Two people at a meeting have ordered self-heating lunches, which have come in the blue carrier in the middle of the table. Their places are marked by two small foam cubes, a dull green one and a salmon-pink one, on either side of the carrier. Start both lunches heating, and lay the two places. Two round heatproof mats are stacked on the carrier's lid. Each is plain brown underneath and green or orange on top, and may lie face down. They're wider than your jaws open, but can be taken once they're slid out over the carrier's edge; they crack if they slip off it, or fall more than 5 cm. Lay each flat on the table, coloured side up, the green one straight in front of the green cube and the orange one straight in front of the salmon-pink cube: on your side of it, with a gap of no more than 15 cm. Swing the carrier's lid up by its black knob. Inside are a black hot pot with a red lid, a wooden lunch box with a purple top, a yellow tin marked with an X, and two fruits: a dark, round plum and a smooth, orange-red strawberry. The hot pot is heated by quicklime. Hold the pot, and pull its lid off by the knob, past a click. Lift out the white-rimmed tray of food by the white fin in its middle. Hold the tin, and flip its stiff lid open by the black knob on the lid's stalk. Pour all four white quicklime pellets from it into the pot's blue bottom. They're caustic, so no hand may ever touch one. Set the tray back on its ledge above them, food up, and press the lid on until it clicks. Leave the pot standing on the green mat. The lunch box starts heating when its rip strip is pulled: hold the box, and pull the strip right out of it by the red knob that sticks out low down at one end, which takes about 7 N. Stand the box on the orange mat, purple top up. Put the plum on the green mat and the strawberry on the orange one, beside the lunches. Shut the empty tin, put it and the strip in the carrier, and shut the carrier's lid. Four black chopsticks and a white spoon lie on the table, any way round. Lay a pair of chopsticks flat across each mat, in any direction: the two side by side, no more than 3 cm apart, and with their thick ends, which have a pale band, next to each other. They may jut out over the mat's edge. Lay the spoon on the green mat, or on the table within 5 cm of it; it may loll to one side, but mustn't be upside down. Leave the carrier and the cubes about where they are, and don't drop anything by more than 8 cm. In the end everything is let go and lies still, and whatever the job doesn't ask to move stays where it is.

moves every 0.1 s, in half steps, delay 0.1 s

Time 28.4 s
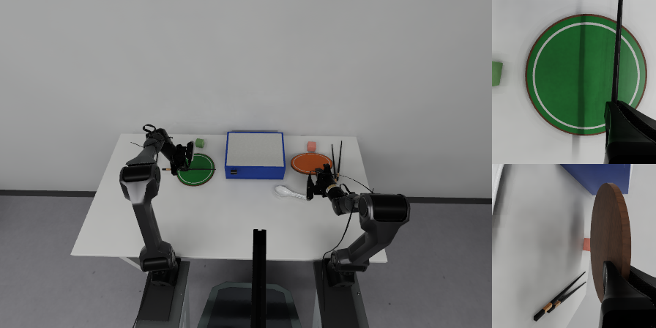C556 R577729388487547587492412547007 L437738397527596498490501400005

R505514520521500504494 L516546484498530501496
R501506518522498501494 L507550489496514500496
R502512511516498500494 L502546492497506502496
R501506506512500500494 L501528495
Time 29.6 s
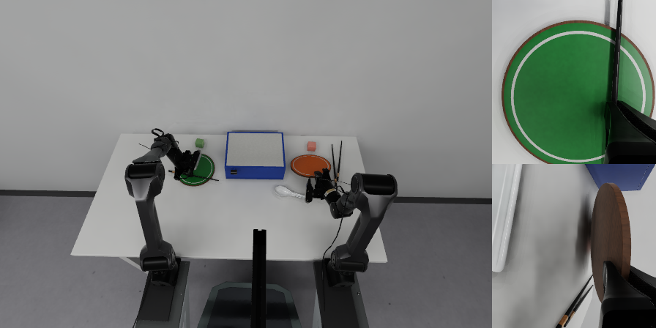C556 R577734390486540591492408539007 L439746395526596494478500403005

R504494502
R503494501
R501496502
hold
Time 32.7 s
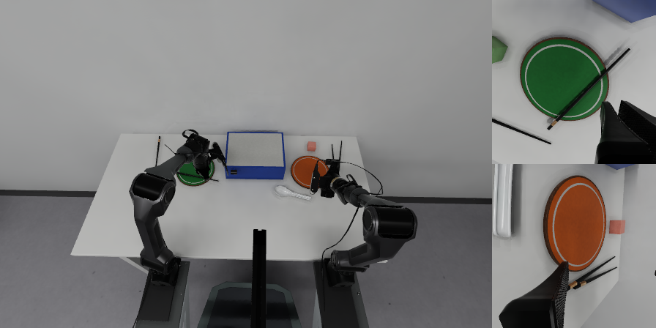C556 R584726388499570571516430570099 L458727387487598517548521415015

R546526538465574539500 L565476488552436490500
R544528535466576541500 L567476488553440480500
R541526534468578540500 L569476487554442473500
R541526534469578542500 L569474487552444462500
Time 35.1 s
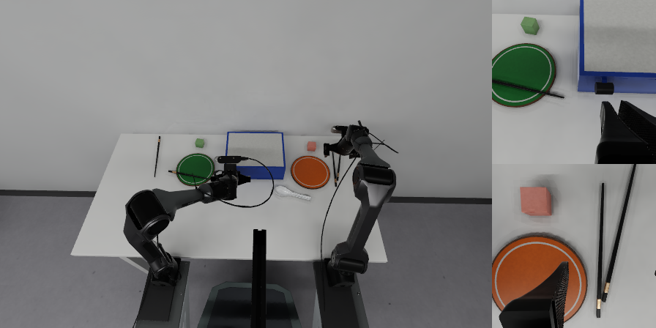C556 R603731411502597525600500492099 L488718379501574567600501498014

R499502498
R499502498498500501460 L500500500500500500536
R499502498500500500460 L500500500500500500536
R499502498500500500460 L500500500500500500522
R500500500500500500460
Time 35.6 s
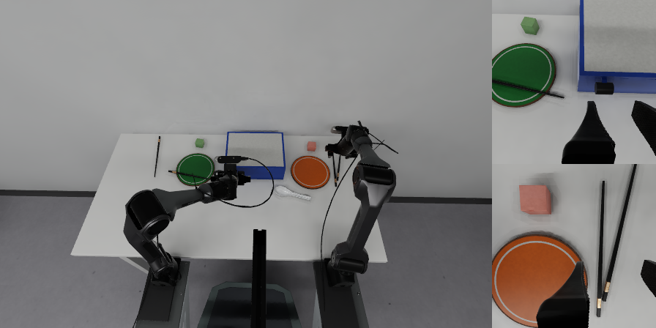C556 R602732410502597524600500492053 L488718379501574567600501498049

R501498502500500500465
R501496502502500499481
R499496503502500499494
hold
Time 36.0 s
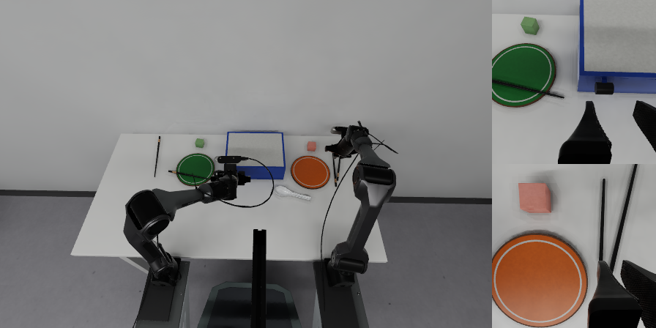C556 R602732410502597524600500491018 L488718379501574567600501498049

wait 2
R503526510 L502518515
R506556515500502500500 L502534531
R506568518 L502548543
R505568513 L501552548498500501500
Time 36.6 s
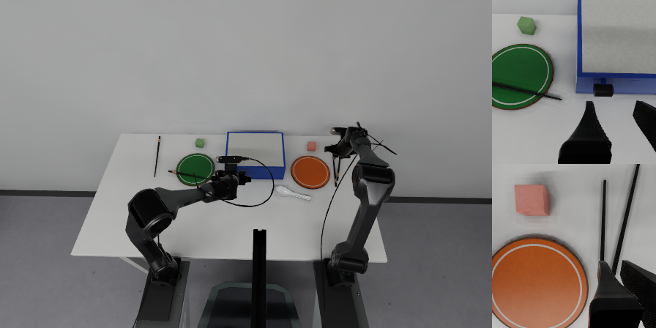C556 R603738412502597524600500491018 L488722382501574567600501497049

R505552509 L501544546
R505540509 L504538542
R505536509 L503524528
R504536507 L501512518
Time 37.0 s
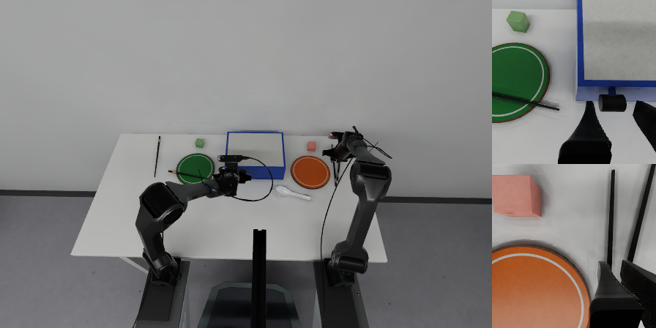C556 R603745413502597524600500491018 L489728387502574567600501496049

R503526505 L500504512
R502514503 L499500510
R502506503 L499502510
R503504501 L500502507
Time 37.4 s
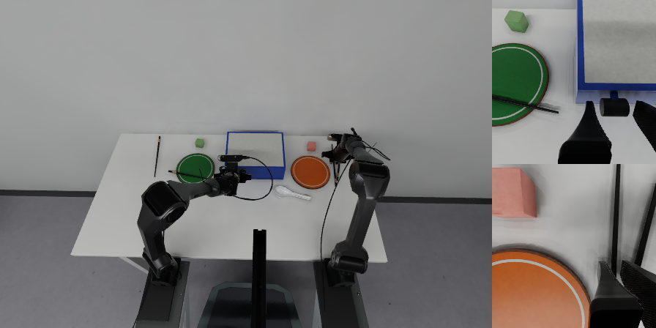C556 R603748414502597524600500490018 L489728388502574567600500496049

R501504502 L499502505
L499500503
L499500503
hold
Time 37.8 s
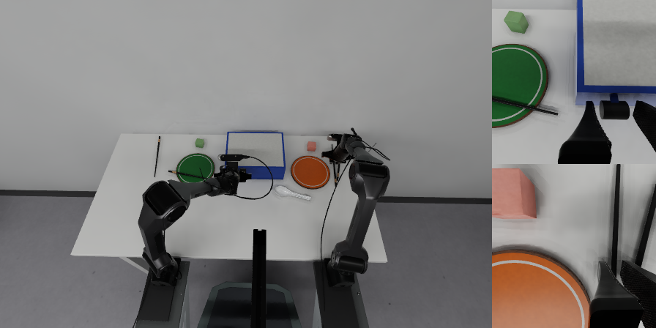C556 R603748414502597524600500490018 L489728389502574567600500497049

hold
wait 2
R502502499502502499482 L500500500500500500460
R502502499502502499482 L500500500500500500460
R499502498500500500494 L500500500500500500465
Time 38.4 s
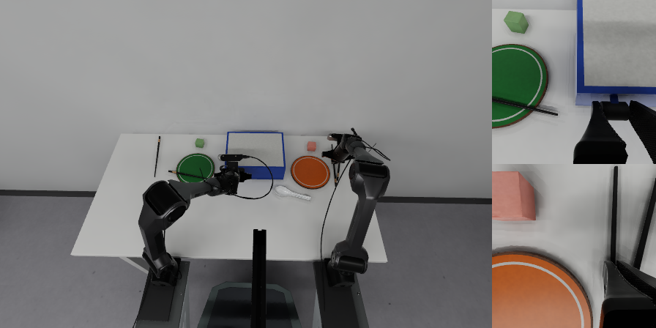C556 R604748415502597525599500490005 L489729389501574567600501497026

L500500500500502500475
R498502497 L500500500500502500475
L502500499500502500475
R497470495 L500462500507500500490
R493438492 L500426500514500501490
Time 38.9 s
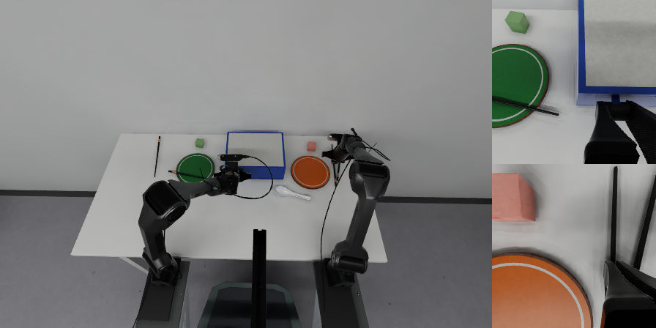C556 R604748415503597525599500490005 L489728389501574567600501497026

R455430471 L497386511522500499490
R417430458500502500496 L498360520527500498490
R397458451 L499354538528500500490
R392486450 L500356551530500499490
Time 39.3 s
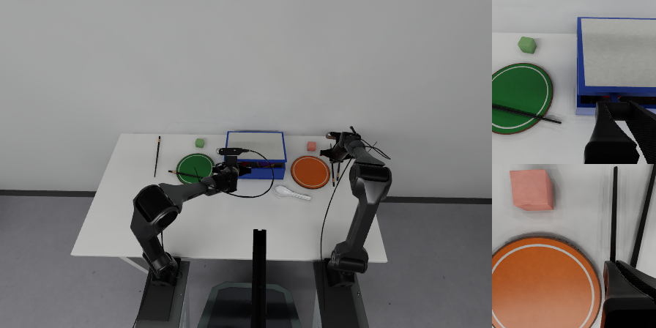C556 R594740408502597523599501488005 L489711391502566575600501497026

R432514470 L501362564530500499490
R469530490 L501370576528500500490
R492528507506500499496 L500384588528500500490
R501528509 L502396594526500501490
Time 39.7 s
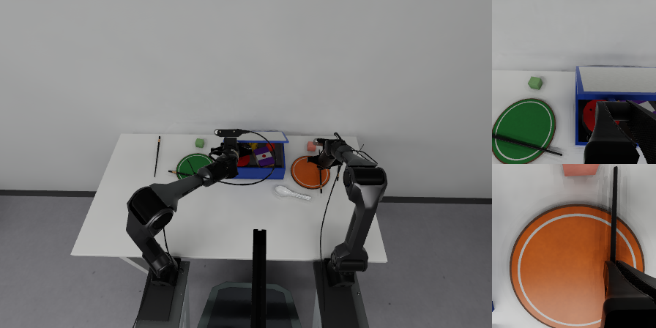C556 R585744403502597523599501488005 L489691404502554584600501497026

R501516506 L501410601525500499490
R501504506 L501420608526500501490
L502434615526500501490
L504444621528500500490
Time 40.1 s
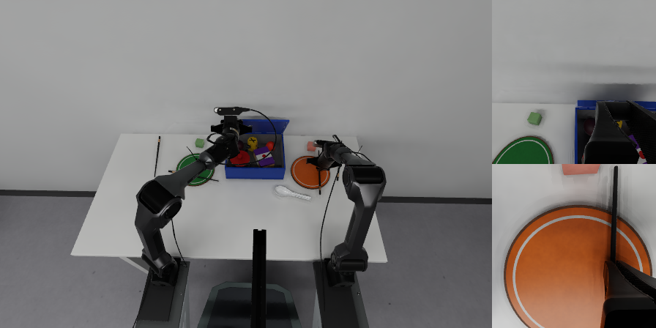C556 R585746404502597524599501488005 L489678422502542591600501498026

L503460616525500499490
L502474610523500500490
L501488592519500501490
L502494578516500500490
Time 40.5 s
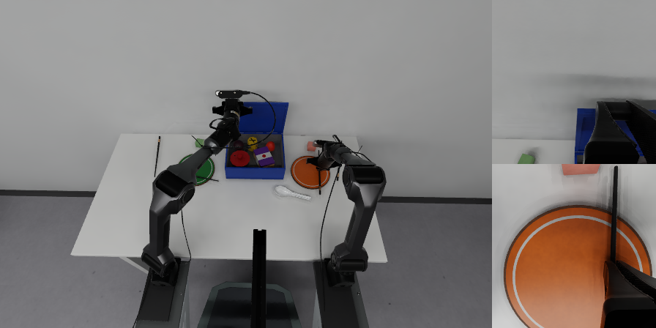C556 R585746404502597525599501488005 L490674441502529596600501498026

L502498547510500501490
L501500522
L499498505
hold
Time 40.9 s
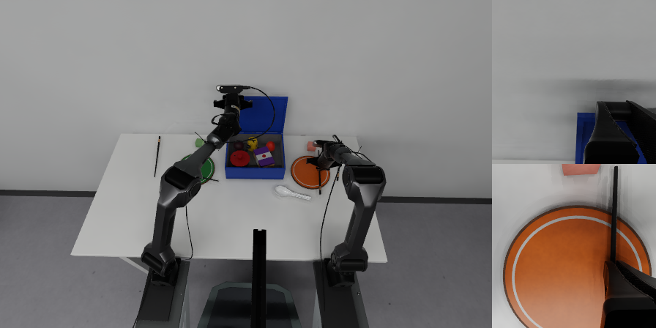C556 R585746404503597525599500488005 L490674447502526597600501498026

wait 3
R500500500500500500514 L500498500500500500523
R499502498500500500510 L500500500500500500523
R499500498500500500507 L500500500500500500519
hold
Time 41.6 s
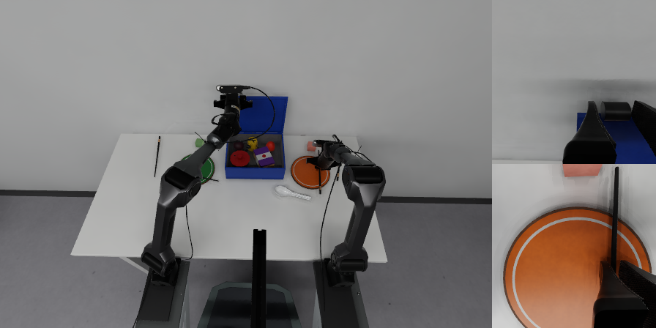C556 R585746405503597525599500488014 L490674447502525597600501498047

hold
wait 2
R501494497 L495478473
R501490495 L494456446
R500478493 L454482437484494509500
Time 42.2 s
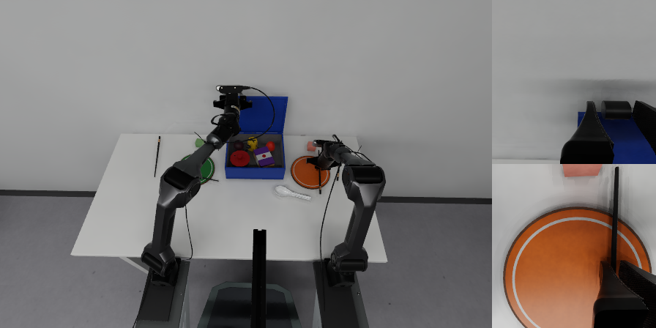C556 R585746405503597525599500488014 L489673444502526597600501497047

R499468491 L420516438472488516500
R505438488 L383566450458482523500
R510410489500502500500 L361596461450480525500
R549416508501510502500 L354604465446482522500
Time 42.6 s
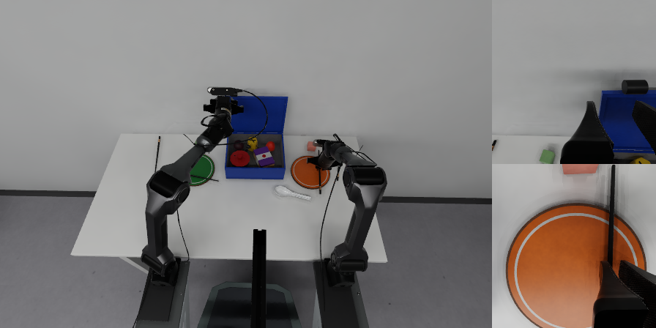C556 R585741402503597523599500488014 L474678436492542590599512503047

R587430530503518501500 L353604463446482518500
R607452540503522501500 L359600462447486512500
R606470538502522503500 L361600461445486509500
R583482530502516503500 L363598460446488504500
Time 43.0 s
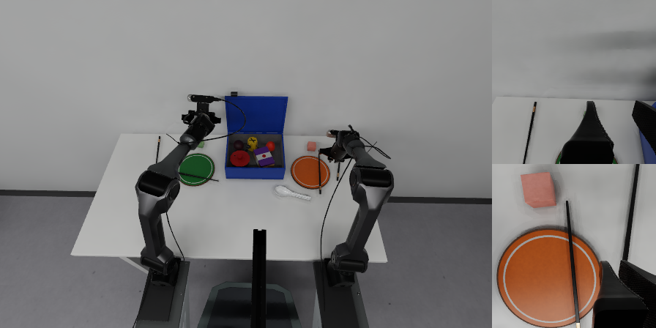C556 R601733408507597523597498478014 L450694431479565573597523507047

R565486524502512503500 L365600459446490499500
R534486515502506503500 L367608459447490492500
R512486509 L367612459448492486500
R499486505 L370610460453494479500
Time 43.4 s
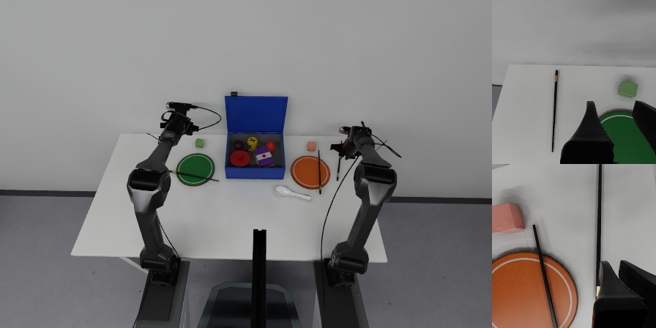C556 R610734411508597523596498473014 L426709425476583550597523507047

R496486505 L372602464459494473500
R495486503 L382592469467496471500
R495486503 L392586470473496470500
R496486505 L417568477481498472500
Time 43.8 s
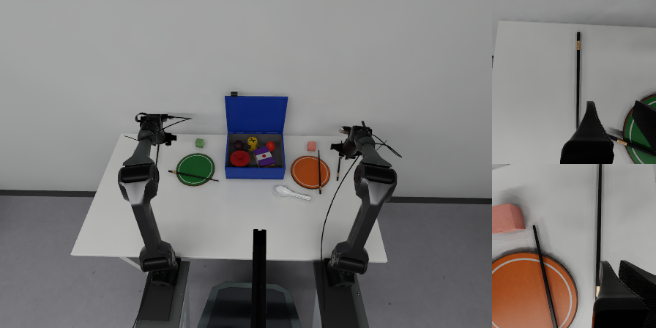C556 R610733411507597523596499473014 L404725420487594531599511508047

R499488503 L436554482488500475500
R501490502 L468530489494500482500
R500494500 L494514494498502489500
R500494500 L509504499499502494500
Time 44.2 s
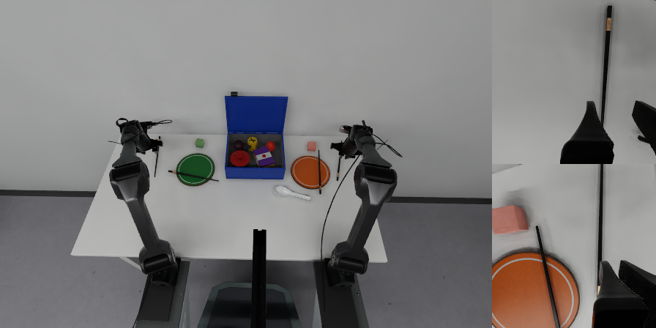C556 R609733411506597523596500473014 L394731417496596526600502509047

R500496500 L512502500
L509502499
L509502499
L509502499
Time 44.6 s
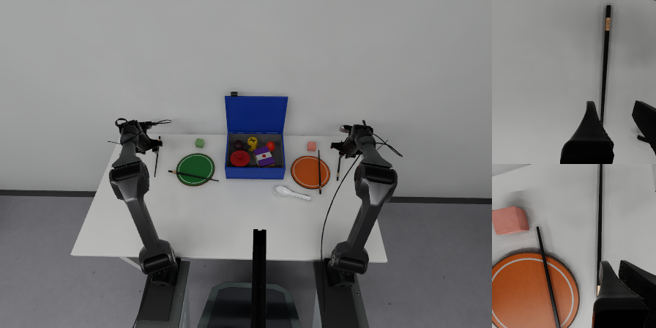C556 R609732411506597524596500473014 L395731417497596526600501509047

L506502499
hold
hold
hold
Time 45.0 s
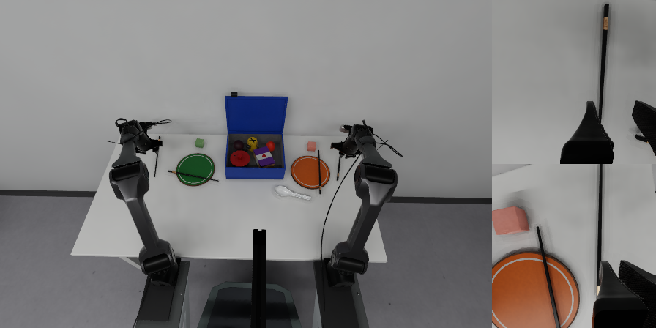C556 R609732411506597524596500473014 L395731417498596526600500509047

R500500500500500500506 L502500499500500500471
R500500500500500500506 L502500499500500500471
L500500500500500500483
hold
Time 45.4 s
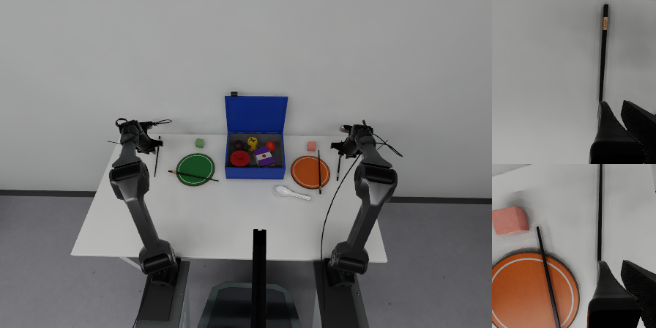C556 R609732411506597524596500473020 L395731417498596526600500509019

hold
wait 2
R501528506 L501530506
R504558514 L502558515500502500500
R506570518 L501570518
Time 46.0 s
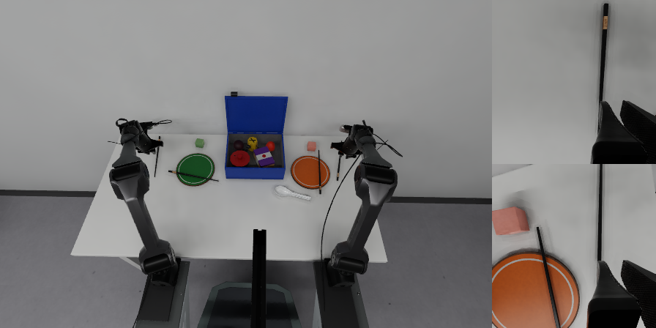C556 R610733412507597525596500473020 L396734417498597526600500509019

R506574515 L501566518
R504560511 L500548516
R503548510 L498536517
R503544510 L497530515
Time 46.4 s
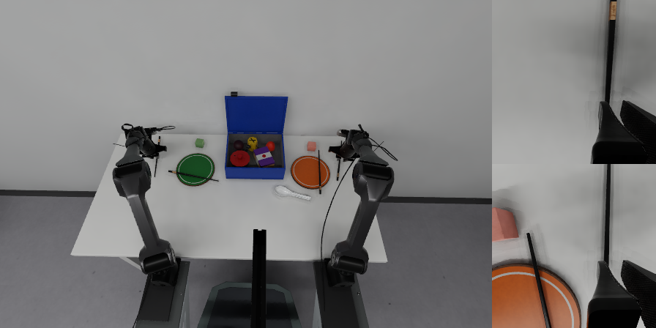C556 R610743414506597524596500473020 L396744419499597525600499508019

R502544508 L497530515
R503534505 L496520514
R502522503 L495508512
R503514501 L497498511
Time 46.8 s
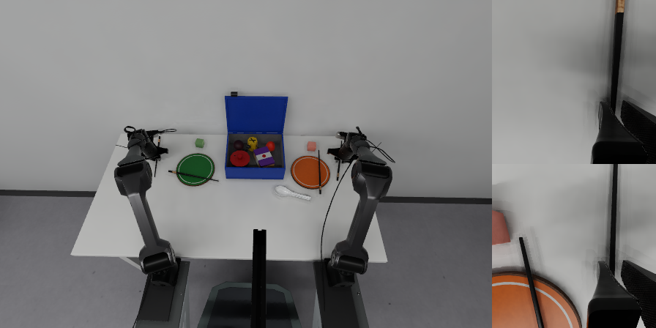C556 R610747415506597524596500473020 L396748419499597524600499508019

R503512501 L497498511
R503512501 L497498511
R503512501 L497498511
R502510499 L498498508
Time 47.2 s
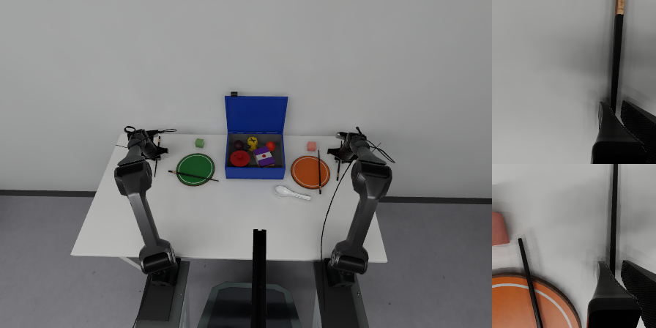C556 R610747415506597524596500473020 L396748420498597525600500508019

R500506500 L499498505
hold
hold
hold
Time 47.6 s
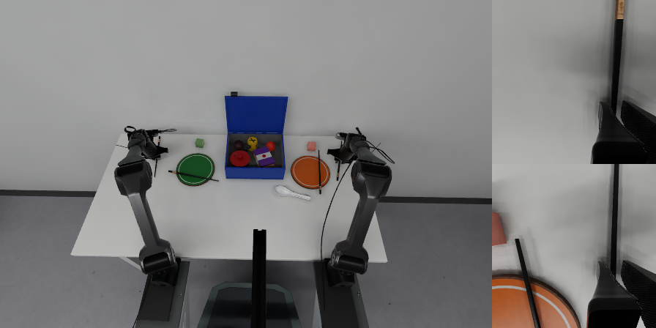C556 R610748415506597524596500473020 L396748421498597526600500508019

hold
R500502500500500500480 L500500500500500500481
R500500500500500500480 L500500500500500500481
R500502500500500500493 L500500500500500500494
hold
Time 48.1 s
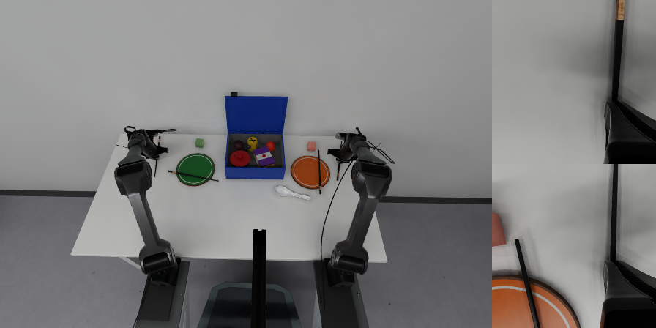C556 R611748415506597524596500473005 L396748421498597526600500508005

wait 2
R497468488 L503466498
R495434475 L506434494500496500496
R455430447500492500496 L534432475500474500496
R417436430500484500496 L558442457500452500496
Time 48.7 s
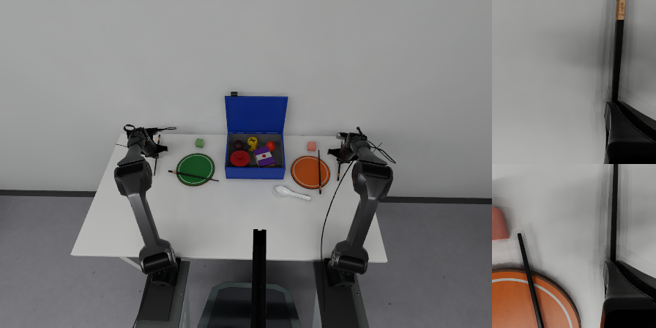C556 R610743411506597524596500473005 L398742421498596527599499511005

R388464420500476500496 L581470441499432498496
R374482423502472499496 L589490434499424498496
R411512450503480498496 L590496431500420500496
R452536477504488500496 L588494432503420501496
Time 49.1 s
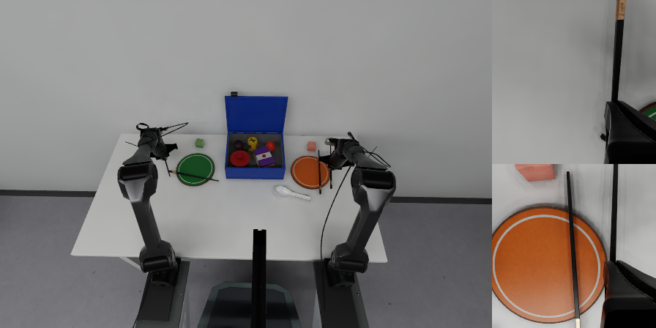C556 R591740398502597522599501486005 L413738411489597522588499547005

R485538497506496499496 L591492430503418501496
R499534503 L595492428502416499496
R499520503 L596492423500416500496
R499508503 L596494414496416500496
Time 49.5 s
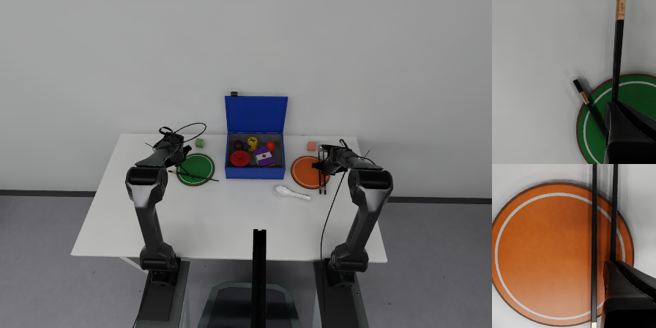C556 R589746397502597525599501487005 L431737401481597517560497580005

L582502419497424502496
L571510428497434502496
L540532449498456504496
L513548467496474505496
